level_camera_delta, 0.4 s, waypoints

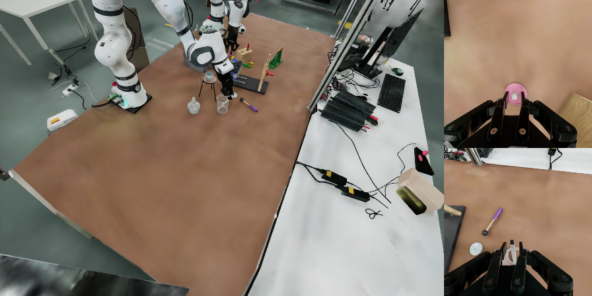R 100 747 901, 37 92 -12, -31 0 -95, 35. L 117 854 1562, -8 99 7, 89 10 -44, 33. Camera 876, 5 81 58, 100 -7 0

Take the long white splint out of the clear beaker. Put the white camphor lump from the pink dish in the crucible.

R499499501500500500466 L501497502500501499467
